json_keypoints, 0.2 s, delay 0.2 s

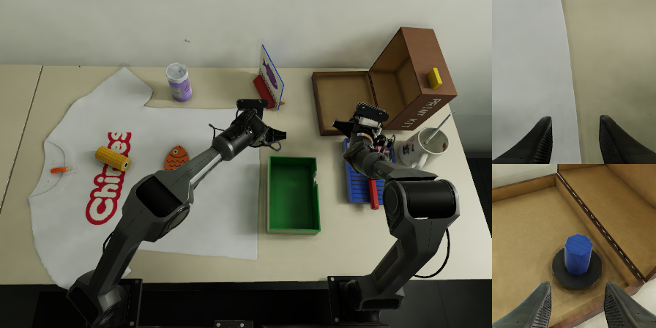R 469 -382 76, 75 -37 -54, -43 -90 2, 41. L 425 -65 68, 36 -13 -92, -8 -99 11, 37. Camera 2 -1 874, 39 -3 -92, -2 -100 3
{"right": {"points": [378.6, -337.2, 141.3, 482.3, -354.0, 75.6, 455.8, -409.4, 76.7]}, "left": {"points": [382.1, -48.7, 178.5, 423.0, -93.0, 70.9, 427.4, -36.4, 64.5]}}

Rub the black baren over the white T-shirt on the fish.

{"right": {"points": [392.4, -340.6, 143.9, 499.2, -359.1, 83.6, 471.2, -414.7, 83.2]}, "left": {"points": [382.3, -48.9, 179.3, 423.4, -92.8, 71.7, 427.7, -37.3, 65.3]}}
